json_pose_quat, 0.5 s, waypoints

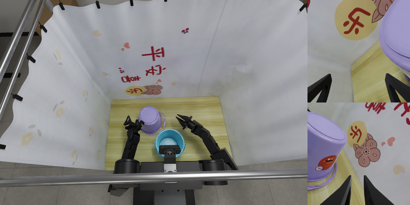R 391 -108 207, 63 77 -10, 66 -45 60, 18. L 388 232 184, 95 13 -30, -14 -65 -74, 80. Camera -2 56 1345, 41 1 -91, -2 -100 -2
{"right": {"position": [0.391, -0.108, 0.207], "rotation": [0.079, -0.532, -0.516, -0.666], "gripper": 0.018}, "left": {"position": [0.388, 0.232, 0.184], "rotation": [0.291, -0.748, 0.297, -0.517], "gripper": 0.080}}

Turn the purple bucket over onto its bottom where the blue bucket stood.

{"right": {"position": [0.455, -0.065, 0.132], "rotation": [-0.008, -0.341, -0.600, -0.724], "gripper": 0.011}, "left": {"position": [0.357, 0.208, 0.129], "rotation": [0.401, -0.647, 0.431, -0.485], "gripper": 0.072}}
